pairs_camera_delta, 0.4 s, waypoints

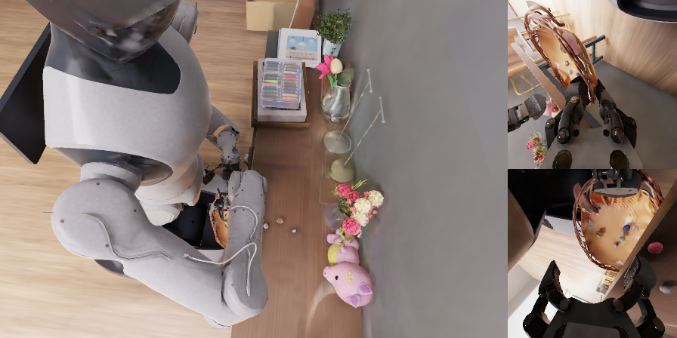R -94 154 980, -31 42 85, 95 15 28, 121. L -75 111 1104, 9 94 32, 8 -33 94, 8. Camera 972, 0 -44 -90

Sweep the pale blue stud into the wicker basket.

R: position x=+17 y=-7 z=-24 rotation rx=+0.4 ry=+0.2 rz=+0.5 | L: position x=+0 y=+0 z=+0 rotation rx=-0.1 ry=+0.0 rz=+0.0 grip=-8
